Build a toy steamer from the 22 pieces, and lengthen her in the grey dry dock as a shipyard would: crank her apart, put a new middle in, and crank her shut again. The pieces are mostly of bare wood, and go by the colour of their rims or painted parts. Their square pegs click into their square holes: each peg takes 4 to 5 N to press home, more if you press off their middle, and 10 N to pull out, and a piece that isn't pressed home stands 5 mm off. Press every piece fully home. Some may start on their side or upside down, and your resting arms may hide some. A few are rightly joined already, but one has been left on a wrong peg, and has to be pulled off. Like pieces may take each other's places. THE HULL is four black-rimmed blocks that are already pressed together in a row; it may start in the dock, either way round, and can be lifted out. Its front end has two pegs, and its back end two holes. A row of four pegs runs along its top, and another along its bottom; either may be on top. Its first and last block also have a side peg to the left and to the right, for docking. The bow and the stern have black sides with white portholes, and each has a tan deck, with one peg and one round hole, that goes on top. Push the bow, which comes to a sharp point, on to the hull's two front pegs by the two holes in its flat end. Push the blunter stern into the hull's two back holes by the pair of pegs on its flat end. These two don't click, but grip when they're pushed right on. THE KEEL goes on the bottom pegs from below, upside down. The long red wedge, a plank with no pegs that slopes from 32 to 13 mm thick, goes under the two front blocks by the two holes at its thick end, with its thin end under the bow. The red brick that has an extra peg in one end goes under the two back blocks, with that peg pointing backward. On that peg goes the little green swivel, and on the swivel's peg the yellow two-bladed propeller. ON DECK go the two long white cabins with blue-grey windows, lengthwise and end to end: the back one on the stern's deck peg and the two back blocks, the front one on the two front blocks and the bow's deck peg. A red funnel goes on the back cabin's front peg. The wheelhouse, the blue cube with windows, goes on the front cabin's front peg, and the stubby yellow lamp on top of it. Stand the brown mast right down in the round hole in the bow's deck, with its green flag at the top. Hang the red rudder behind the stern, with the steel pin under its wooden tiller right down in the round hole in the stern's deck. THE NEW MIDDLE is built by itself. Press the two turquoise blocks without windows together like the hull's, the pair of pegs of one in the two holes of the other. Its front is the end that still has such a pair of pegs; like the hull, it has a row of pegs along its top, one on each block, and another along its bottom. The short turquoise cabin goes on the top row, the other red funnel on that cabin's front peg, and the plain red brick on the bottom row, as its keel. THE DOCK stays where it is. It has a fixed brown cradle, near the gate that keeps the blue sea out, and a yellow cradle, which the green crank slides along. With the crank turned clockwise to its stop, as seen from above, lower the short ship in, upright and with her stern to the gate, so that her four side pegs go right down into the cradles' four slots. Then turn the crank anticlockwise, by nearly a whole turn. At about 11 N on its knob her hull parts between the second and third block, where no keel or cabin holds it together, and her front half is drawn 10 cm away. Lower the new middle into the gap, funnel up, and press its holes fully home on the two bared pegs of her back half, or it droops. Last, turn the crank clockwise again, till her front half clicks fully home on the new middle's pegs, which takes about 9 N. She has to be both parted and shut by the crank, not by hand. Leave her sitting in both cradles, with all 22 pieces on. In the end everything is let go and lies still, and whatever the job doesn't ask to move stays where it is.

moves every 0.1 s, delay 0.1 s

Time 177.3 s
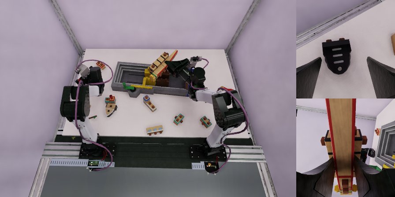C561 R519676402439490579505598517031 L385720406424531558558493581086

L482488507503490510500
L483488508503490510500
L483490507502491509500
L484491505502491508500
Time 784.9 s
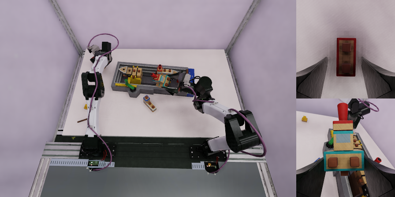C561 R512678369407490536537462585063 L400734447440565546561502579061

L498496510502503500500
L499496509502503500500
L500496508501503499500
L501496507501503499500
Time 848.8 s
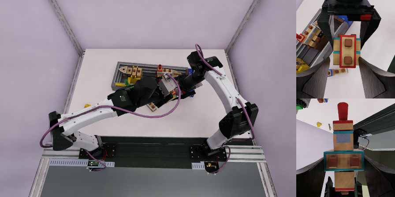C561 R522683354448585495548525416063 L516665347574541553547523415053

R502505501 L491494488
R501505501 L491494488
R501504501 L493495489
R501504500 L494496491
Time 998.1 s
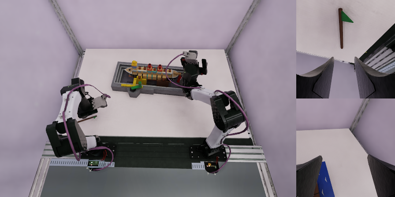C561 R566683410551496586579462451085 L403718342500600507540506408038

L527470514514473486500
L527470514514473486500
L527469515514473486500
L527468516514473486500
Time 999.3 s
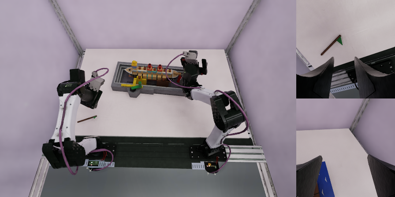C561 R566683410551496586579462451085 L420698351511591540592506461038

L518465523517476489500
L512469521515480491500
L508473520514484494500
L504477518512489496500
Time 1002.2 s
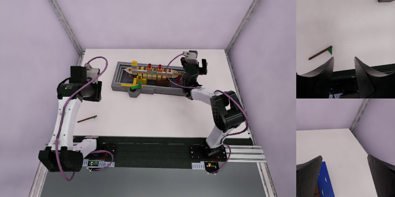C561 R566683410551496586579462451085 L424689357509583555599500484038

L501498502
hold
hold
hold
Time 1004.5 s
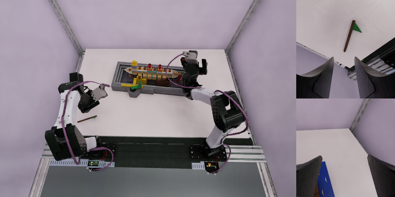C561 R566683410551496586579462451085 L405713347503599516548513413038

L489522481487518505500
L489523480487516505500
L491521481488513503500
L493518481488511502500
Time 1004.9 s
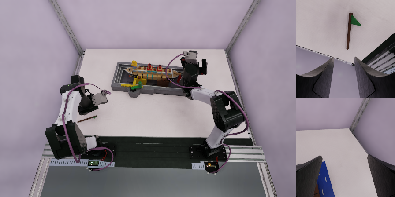C561 R566683410551496586579462451086 L403717345499599511535511407038

L494517482489510502500
L494518481488510502500
L495519480488509502500
L496517481488508501500
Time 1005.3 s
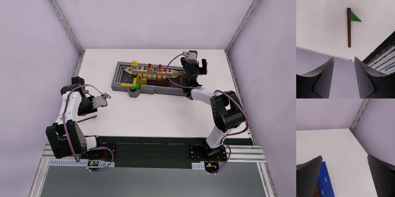C561 R566683410551496586579462451086 L401719344496599509527510404038

L496517481489507500500
L497516481489507500500
L498515481490505500500
L500514481490504499500
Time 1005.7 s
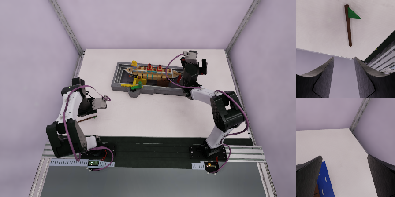C561 R566683410551496586579462451086 L399720344493600507521508403038

L501512482490502498500
L502512482490502498500
L502512482491501498500
L502511482491501498500
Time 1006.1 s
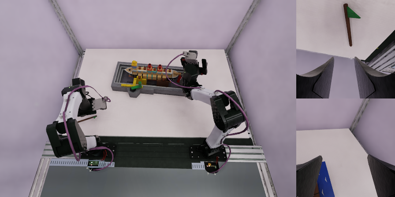C561 R566683410551496586579462451086 L399721344493600507520508402038

L502511482491501498500
L502511481491501498500
L503511481491501497500
L503511481491501497500
L503511481491501497500
L503511481491501497500
L503511481491501497500
L503510484492501498500
L503507487493501498500
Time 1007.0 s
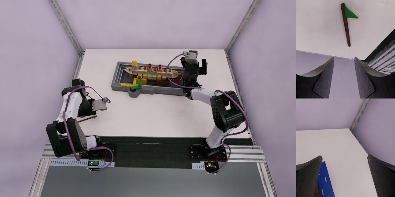C561 R566683410551496586579462451086 L399723342493600503520505402038

L502503492496501499500
L502501494
L502501495
L502501495
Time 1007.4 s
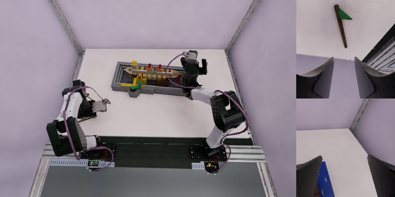C561 R566683410551496586579462451086 L399723341494600501519502402038

L501501495
L501501495
L502501495
L502500495
L502501495
L502500496
L502500495
L501500496
L501500496
L506495498500495497500
L510491500502490495500
L515484504506484492500
L520477509509479490500
L523471513512475488500
L525469513513474487500
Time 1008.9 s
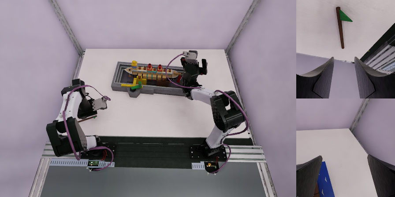C561 R566683410551496586579462451086 L401720342499600505534505406038

L527470512513473487500
L529470511513473486500
L529471512513473486500
L529470513513473485500
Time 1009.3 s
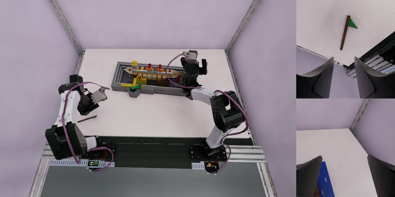C561 R566683410551496586579462451086 L406713345505599516556511418038

L528469514513473485500
L528468515513473485500
L528468515514473485500
L528467515514473485500
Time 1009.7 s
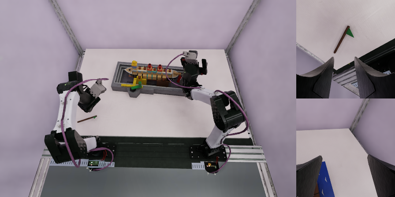C561 R566683410551496586579462451086 L412706348509596527575511435038

L528467516515473485500
L527465519516473486500
L526465521517473486500
L525464522517473486500
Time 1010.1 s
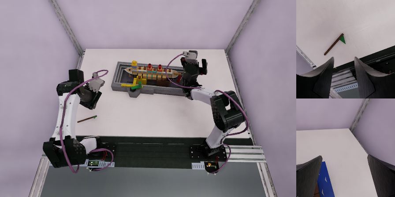C561 R566683410551496586579462451086 L418700350511592538589508455038

L522465522517474487500
L519466522516476489500
L514470519514480491500
L509474517513484493500
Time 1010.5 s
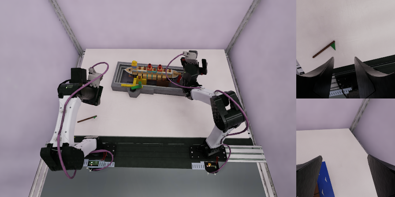C561 R566683410551496586579462451086 L424694353511587547597502475038

L505478515511489496500
L503481514510493497500
L503482513509496498500
L502482513509497499500
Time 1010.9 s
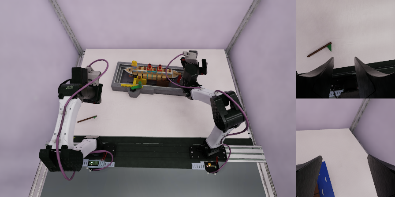C561 R566683410551496586579462451086 L424693354509586550598499482038

L502482513509498499500
L502482513509498499500
L502483513509499499500
L502483513509499499500
L502483513509499499500
L503483513509499499500
L503483512509499499500
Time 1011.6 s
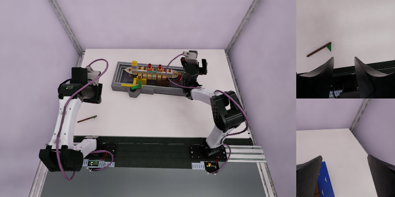C561 R566683410551496586579462451086 L424692354509586550599499483038

L502484511508499499500
L502487509507499500500
L502488508506499500500
L502488508506499500500
L502488507506499499500
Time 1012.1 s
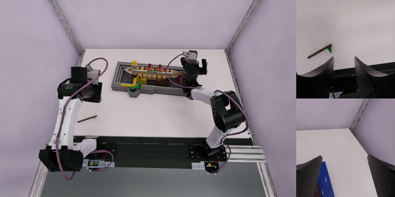C561 R566683410551496586579462451086 L424691355509585552599500484038

L502488507506499499500
L502488507506499499500
L502488507506499500500
L502488507506500500500
L502489507505500500500
L501492506504500500500
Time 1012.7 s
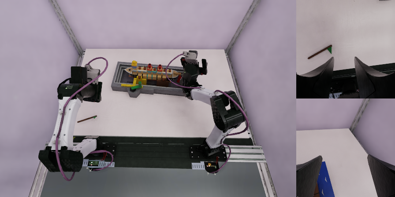C561 R566683410551496586579462451086 L424690356509584554599500484038

L501493505504500500500
L501494505504500500500
L501494505504500500500
L501494505503500500500
L501495504503500500500
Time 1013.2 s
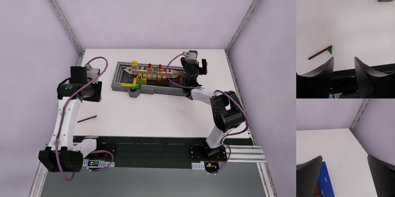C561 R566683410551496586579462451086 L424690356509584554599500484038

L501495504503500500500
L501495504
L501495504503500500500
L501495504
L501495504
L501495503
L501496502
L500497501
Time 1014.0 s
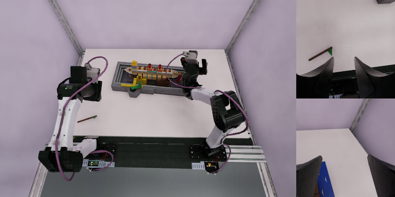C561 R566683410551496586579462451086 L424689357509583556599500484038

L500498501
L500498501
L500498501
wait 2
L496503499499504502500
L492509496496509504500
L487516493493516507500
L483523489490521509500
L483529486487525510500
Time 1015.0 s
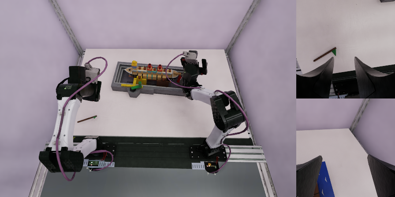C561 R566683410551496586579462451086 L421689357508583555597506476038

L485534482484528510500
L486537479483529509500
L486539478482529509500
L486539477482529509500
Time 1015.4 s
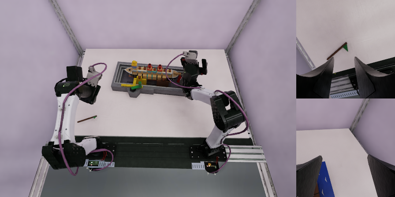C561 R566683410551496586579462451086 L416696355509589545588514455038

L486538477482530509500
L486537476482529508500
L484536476481529508500
L483536475481528509500
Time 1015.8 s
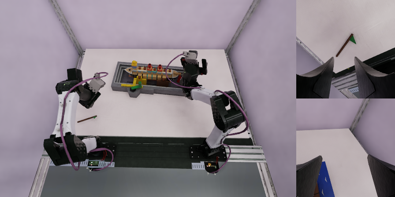C561 R566683410551496586579462451086 L411703352509594533573516433038

L482536475481528510500
L482536473481528510500
L481535473481527510500
L486527477484521507500
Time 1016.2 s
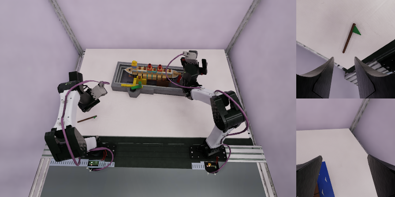C561 R566683410551496586579462451086 L407711348505598520553514416038

L487525479485519506500
L488523481487517505500
L489525479486516505500
L492522480487513503500
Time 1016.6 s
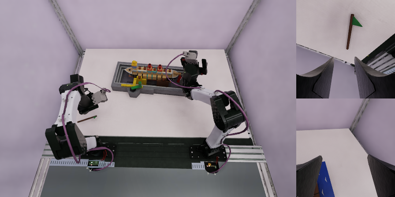C561 R566683410551496586579462451086 L403716346500599513538512408038

L493520481488511503500
L494518482489510502500
L494519481488510502500
L494519480488509502500
